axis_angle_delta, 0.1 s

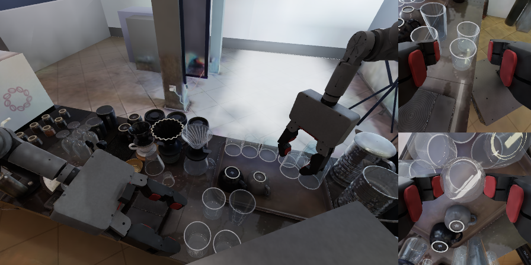R 471 -531 104, 0 0 -100, -99 -16 0, 60. L 360 -26 152, -36 -70 -61, -91 42 5, 106. Base. Head -18 42. Camera 133 -18 702, 70 -23 -68, -31 -95 0

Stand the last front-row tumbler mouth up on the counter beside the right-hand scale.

right position: 0.1 0.0 4.3; gripper: 4.9
left position: 1.2 1.5 5.8; rotation: -0.27 0.77 0.58 11.4; gripper: 10.6
base: 0.0 0.0 0.0
head: 0.1 -0.2
